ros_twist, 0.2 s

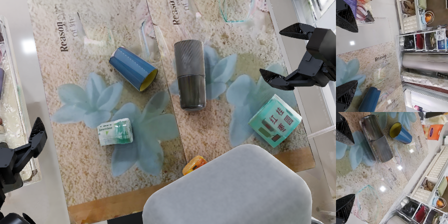R 398 -256 187, 56 47 -68, 73 -67 14, 92. L 379 322 227, 78 -25 -57, -29 -96 2, 92. Camera 152 44 1103, 17 -4 -98, -24 -97 0

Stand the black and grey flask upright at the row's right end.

right_twist: {linear: {x: 0.040, y: 0.105, z: -0.058}, angular: {x: -0.50, y: -0.02, z: 1.02}}
right_gripper: {position: 0.092}
left_twist: {linear: {x: 0.000, y: 0.000, z: 0.000}, angular: {x: 0.00, y: 0.00, z: 0.00}}
left_gripper: {position: 0.092}
